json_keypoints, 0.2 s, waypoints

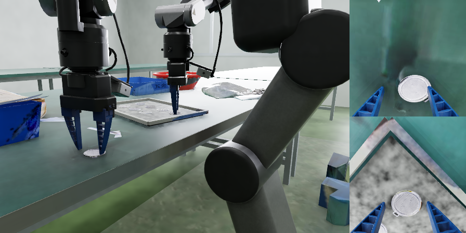R 255 -5 25, 0 0 -100, -53 85 0, 55. L 197 359 15, 1 0 -100, -99 -17 -1, 55. Camera -237 657 191, 58 -78 -23, -80 -60 0
{"right": {"points": [254.7, -5.3, 145.3, 275.0, -37.1, 25.3, 235.5, 26.7, 25.2]}, "left": {"points": [196.4, 359.5, 134.6, 160.4, 352.9, 14.3, 234.2, 365.3, 14.8]}}

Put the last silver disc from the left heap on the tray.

{"right": {"points": [254.7, -5.3, 145.2, 275.2, -37.5, 25.3, 235.3, 27.0, 25.1]}, "left": {"points": [196.1, 359.1, 132.7, 160.7, 352.5, 12.5, 233.2, 364.7, 12.9]}}
